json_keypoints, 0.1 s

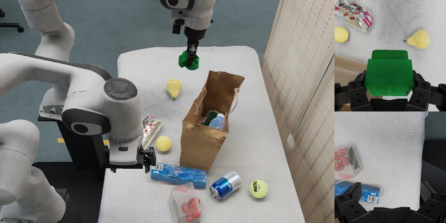R 329 -247 289, -2 -1 -100, -100 -1 2, 85. L 511 218 324, -10 3 -99, 7 100 3, 56. Camera 444 -735 1108, -1 66 -75, 100 2 0
{"right": {"points": [331.5, -246.1, 409.2, 381.9, -246.5, 288.4, 277.0, -247.6, 290.2]}, "left": {"points": [523.8, 214.5, 443.7, 514.0, 256.4, 325.3, 508.8, 180.4, 323.4]}}

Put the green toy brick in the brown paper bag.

{"left": {"points": [535.5, 187.5, 451.3, 525.0, 219.2, 332.8, 519.6, 164.7, 331.3]}}
